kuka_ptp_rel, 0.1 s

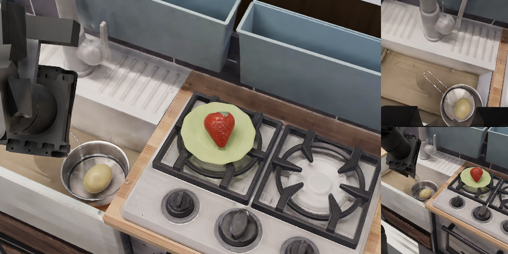R joints 29 77 39 -19 9 10, 261 125 43, 55 13 -83, 27 -96 2, 21. Camera -18 -192 631, 53 24 -81, 42 -91 0

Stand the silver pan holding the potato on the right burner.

PTP_REL {A1 -0.05, A2 -0.17, A3 -0.08, A4 -0.09, A5 -0.02, A6 0.01}
GRIP(22.0)
